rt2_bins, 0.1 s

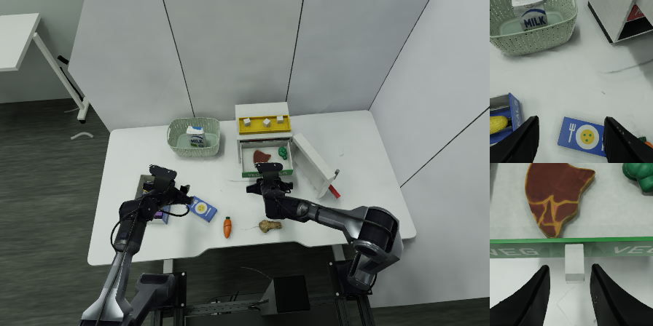R 311 -54 153, 67 0 -74, 0 -100 -1, 31. L 277 232 229, 61 -26 -75, -39 -92 0, 49. Camera -99 32 1038, 48 -1 -88, -7 -100 -2

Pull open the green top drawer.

0 128 129 128 128 128 128 173 128 128 128 128 128 128 127
